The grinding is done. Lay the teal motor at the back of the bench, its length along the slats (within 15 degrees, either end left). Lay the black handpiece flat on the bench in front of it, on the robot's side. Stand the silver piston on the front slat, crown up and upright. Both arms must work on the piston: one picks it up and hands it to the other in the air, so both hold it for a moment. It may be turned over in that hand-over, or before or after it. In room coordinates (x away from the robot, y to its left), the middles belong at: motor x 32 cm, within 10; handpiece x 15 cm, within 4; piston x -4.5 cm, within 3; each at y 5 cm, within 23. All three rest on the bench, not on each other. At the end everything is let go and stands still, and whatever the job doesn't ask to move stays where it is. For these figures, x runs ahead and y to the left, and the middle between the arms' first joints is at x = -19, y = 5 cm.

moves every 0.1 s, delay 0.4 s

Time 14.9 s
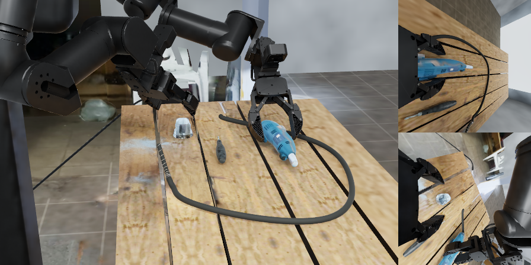C522 R487622585534571562588500453095e422568477 L548632562512571431401501483079e462555624

R503507504 L498482506496501499500
R502509503 L500481506495500499500
R501506504 L499486505496500499500
R501505504 L499488504496500499500
R501503503e509500497 L499492503
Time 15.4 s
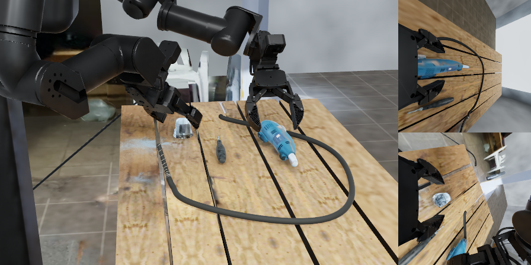C522 R489631589533571562588500452094e426569480 L548625563513566426401500483086e461555629

R500502502e510500495 L499494503
R502502500 L499493503498500500500
R501503501 L500493504
R500503501 L499494504498500500500
R500503501 L499493503
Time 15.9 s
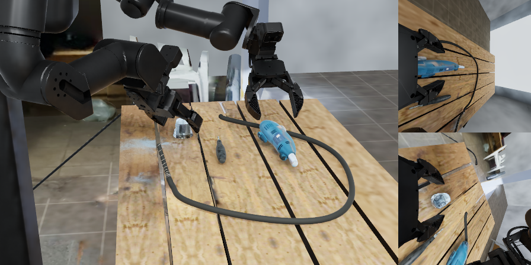C522 R489634591533571562588501452094e428569481 L548619565514561422401500483086e459555632

R501502502 L499496503498500499500
R501501502500500500460e506500497 L500498502
R500499502501500500460e506500497 L499501502
R501500500500499499460 L500501502
R500501499500500500460 L500501502
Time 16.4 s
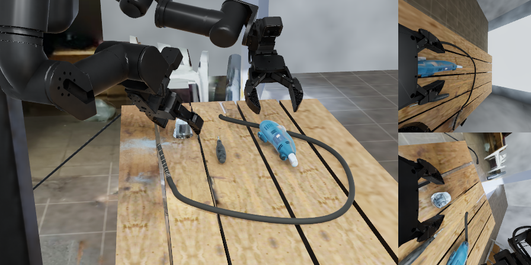C522 R489635590533571562588500452094e429569481 L548615566514558420401500483086e458555633

R500500500500500500460 L500501502
R499501500500500500460
R499501500500500500460
R500500500500500500460
R500500500
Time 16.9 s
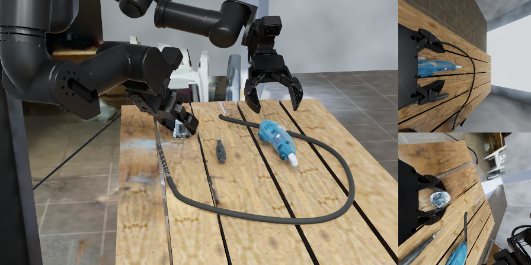C522 R490635591534571562588500453053e431569480 L547615566514557419401501483086e457555634

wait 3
R500498499501500501490 L497499501500500500519
R500495499503501503490 L495498501499500500519
R501489497507503505490 L490495502496499499515
R503483497510504507490 L487492503495499499506
R504480494512504509490 L482492505494499499500
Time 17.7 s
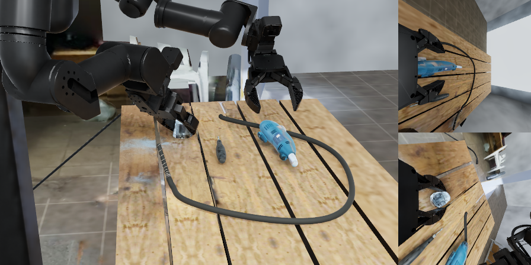C522 R489635591533571563588500453053e430569480 L547615566514557419401500483088e457555634

R506477494513505510490e495496486 L480490504492498498500
R507478490513506510490e494496486 L479491505492498498500
R507479489513506510490 L478491505493498498500
R506483485513506511490 L479490505493498498500
R507484482514506510490 L478490505492499498500
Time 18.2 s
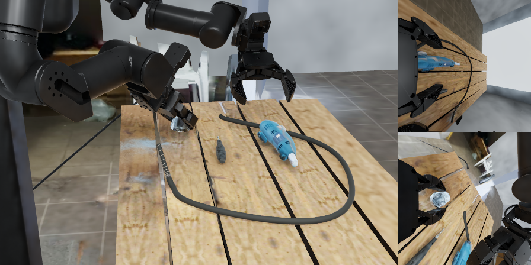C522 R489629590527564572584521450053e427568476 L541612568516550415402500481106e449557638

R507486479513506510490 L479490505492499498500
R506488479513506511490 L479491506493498498500
R507488479513506511490 L479491506493498498500
R507489478513506511490 L479490505492498498500
R507489478513505510490 L479490505492498498500
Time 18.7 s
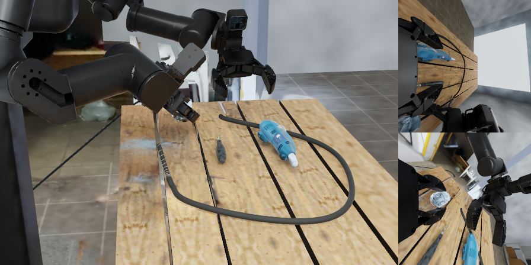C522 R490619584522550584572550451053e422566470 L530606571520536409402501479106e436559643

R506490478512505510490 L478491505492498498500
R506489478512506511490 L479491505493499499500
R505489479513506511490 L479492504493499499500
R506489479513506511490 L481492499492498498500
R506489479513505511490 L480495494492498498500
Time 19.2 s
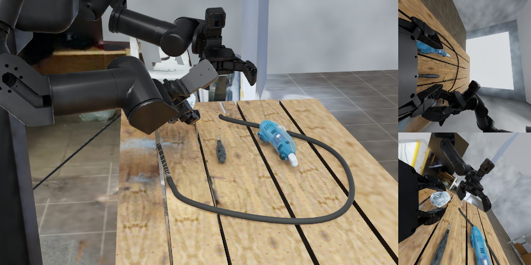C522 R492612575521532592554575462053e417563466 L519601574525522406403502475106e424559646

R506488480513505511490 L482496487492499498500
R506489480513506511490 L484497484492498499500
R505488480513506511490 L484498482492498499500
R505488480513505511490 L483499480492499499500
R505488480513505511490 L484499480492498499500
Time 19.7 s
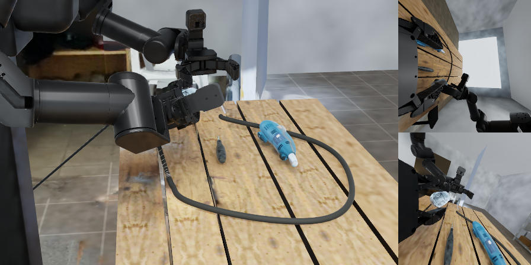C522 R494606566524515596535591477053e414562464 L510597574528510404404502472106e415559646

R506489480513506511490 L484499481492498499500
R503494488508504506490 L490501488495499499500
R503495489507503505490e500498495 L492500489495499499500
R503490488509503507490e500498495 L491499488495499499500
R502494488507503506490 L489500486495500500500
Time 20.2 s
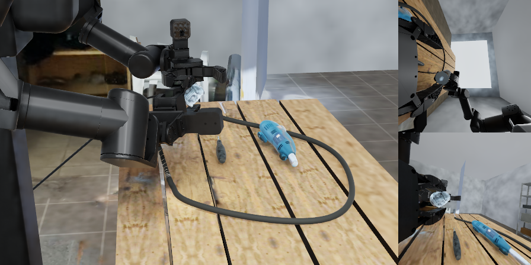C522 R497599555533496594511599500053e412561464 L501596565531494405405501469106e409563638

R501497493504502503490 L494500492
R502497494504501503490 L496499493497499500500
R502494494505502503490 L495498493497499499500
R503494493504502503490 L494499492
R502495494504502503490 L495500493498500500500
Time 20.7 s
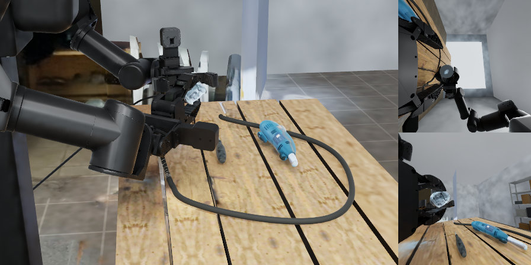C522 R498595550539488591500599513053e411560463 L496596559532486406405501468106e407565632

R502497495503501502490 L496499494
R501497495503501503490 L496499494497500500500
R502495494504502503490 L496499494497499499500
R502498496 L498500494
L499500497
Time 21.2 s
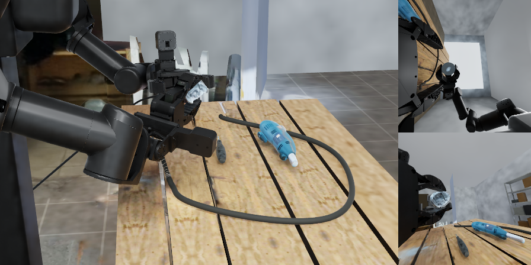C522 R499594547542484589494598520053e410560463 L494596557533482407406500467106e406566629

hold
R500498500
R500498500
hold
hold
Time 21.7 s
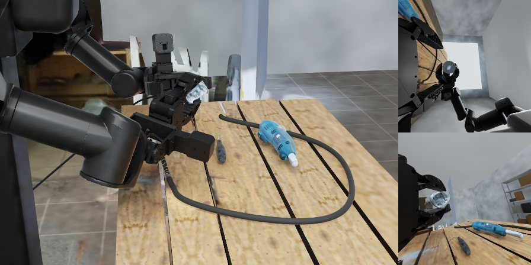C522 R499593545544482588491597524053e410560463 L493595555533480408406500466106e405566627

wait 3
L501499494
L503498489
L505495482
L507494480
L506494483
L505496486
L505497488e508501503
L504496490e509500505
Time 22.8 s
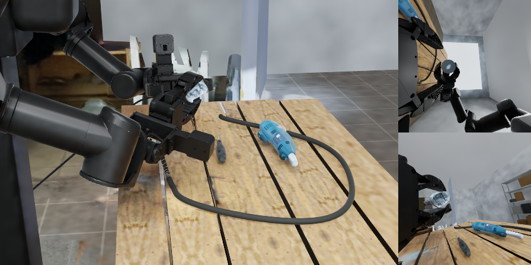C522 R499592545544482588491597524053e410560463 L494595550534480408406500466106e406567625

L502498493
L503498494
L503498495
L503497494
L503497493
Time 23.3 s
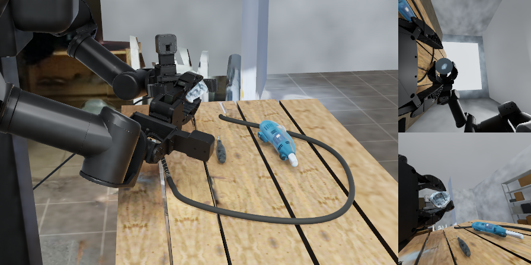C522 R499592545544482588491597524053e410560463 L496593543534479408406500466106e408568624

L503497495e507500505
L502498498500501500460e507499506
L501500501500501500460
L501501501500500500460
L501501501500500500460
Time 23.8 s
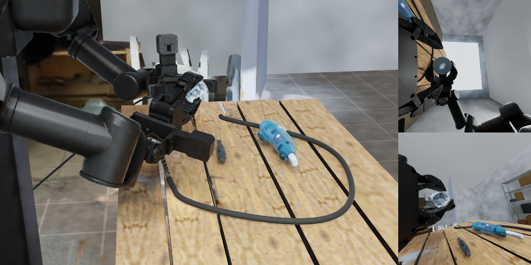C522 R499592545544482588491597524053e410560463 L497592540534479408406500466106e409568623

L501499500500500500460
L500499500500500500460
L499500500500501500460
L500500500500500500460
L500500500500500500460
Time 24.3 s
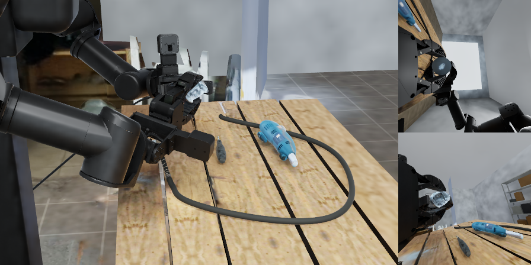C522 R499592545544482588491597524053e410560463 L498592540534479408406499466056e410568625

hold
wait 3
R500500500500500500532
R500500500500500500532
R500500500500500500528
R500500500500500500513
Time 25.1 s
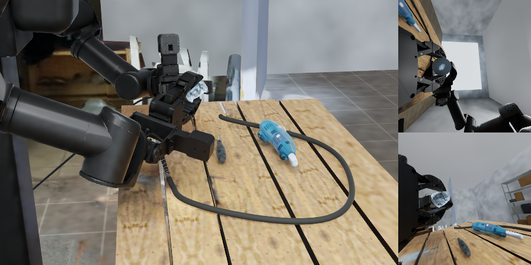C522 R499592545544482588491597525053e410560463 L498592540533479408406499466053e410568625

hold
hold
hold
hold
R498501496
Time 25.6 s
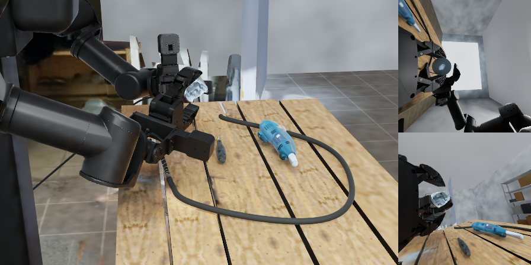C522 R499592545544482588491597525084e410560463 L498592540533479408406499466053e410568625

R496502493
R493504485 L498502501502500500490
R490505478 L495505502505501501490
R489506476 L491510504509501503490
R489505477 L488513506512500503490
R493502482 L483515508516501504490
R497500487 L481518509518501505490e484482534
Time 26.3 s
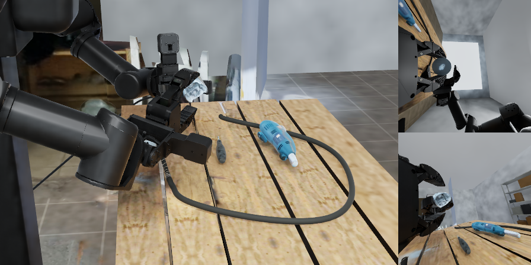C522 R497593541544481588492596525084e409559461 L497593540533481407406500466053e409567626

R500498490 L481516510518501505490
R501497491 L479517508518502505490
R501497492 L479516508518502505490
R501497492 L480517509518501505490
R501497492 L481516508518501505490
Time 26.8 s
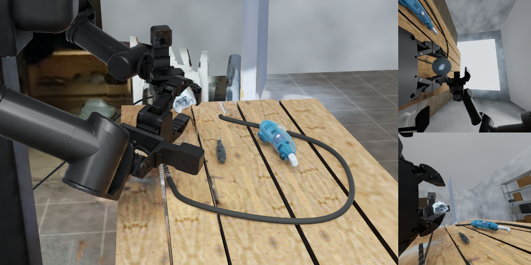C522 R494594533544481588491597525084e408555456 L490602544533510406406501467053e402561639

R501497492 L480517508518502505490
R501496492 L480516507517502505490
R501496492 L480517507517501505490
R501497492 L480516507518501505490
R500497492 L480516507518502505490
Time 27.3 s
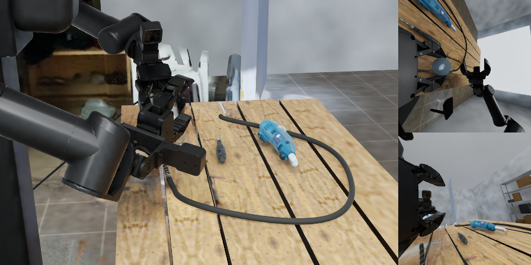C522 R495592529544482588491597525084e408554454 L480612549528545415405502470053e398553650

R501496491 L482514506517502505490
R501496492 L482515505517501505490
R501498495 L490506499509501503490
R500498495 L492506498506502502490
R500497495 L493512504508501502490
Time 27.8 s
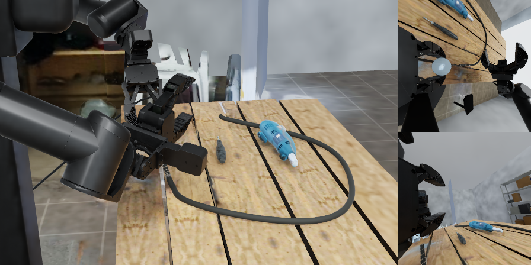C522 R496591526544482588491597525084e409553452 L471622554521571433404501472053e399552651

R500498494 L491512501508501503490
R500499497 L495507501505500502490
R500499497 L498506499502500500490
R500499497 L498509501502500500490
R500499496 L497509501503501501490
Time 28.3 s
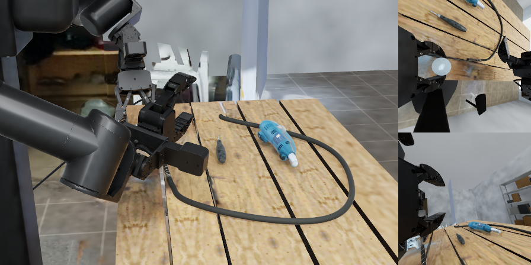C522 R496589523544482588491597525084e409552450 L464629556514586451403501474053e404557647

R500499496 L499508501
R500499497 L500506501502500500490
R500499497 L500506501
R500499497 L500507499
R500499497 L501506500
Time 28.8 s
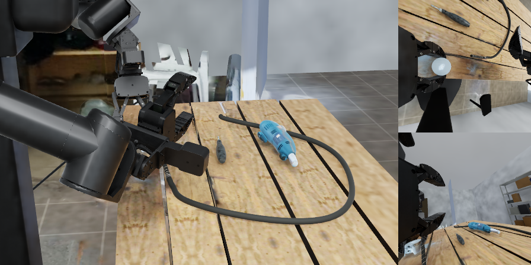C522 R496589522544482588492597525084e409552450 L462633557512589455403500475053e406559645

L500503500
hold
hold
hold
hold
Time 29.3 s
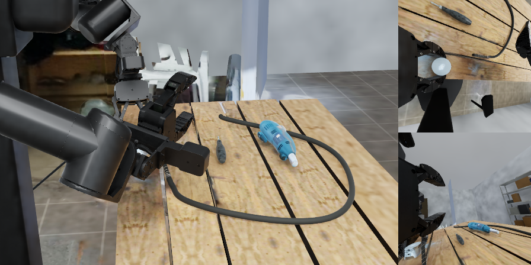C522 R497588521544482588491597524084e409551449 L462635557512589457403501475053e407559644

hold
L500500500500500500533
L500500500500500500533
L500500500500500500529
L500500500500500500513
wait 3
